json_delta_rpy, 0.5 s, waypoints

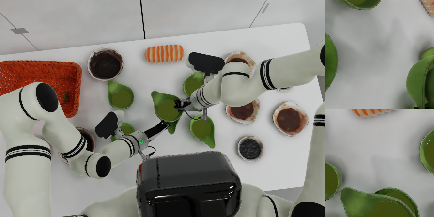R 287 -68 131, 5 29 -96, -17 -94 -29, 6. L 242 -12 100, 35 -57 -74, 38 -64 67, 6. Camera 98 12 1032, 21 -2 -98, -10 -99 0

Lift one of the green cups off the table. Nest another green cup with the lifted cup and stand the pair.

{"right": {"position": {"x": -0.6, "y": -1.3, "z": -6.2}, "rotation": {"roll": 0.0, "pitch": 0.0, "yaw": -0.1}, "grip": 0.35}, "left": {"position": {"x": -0.5, "y": 0.4, "z": -0.3}, "rotation": {"roll": 0.1, "pitch": -0.1, "yaw": -0.1}, "grip": 0.00}}
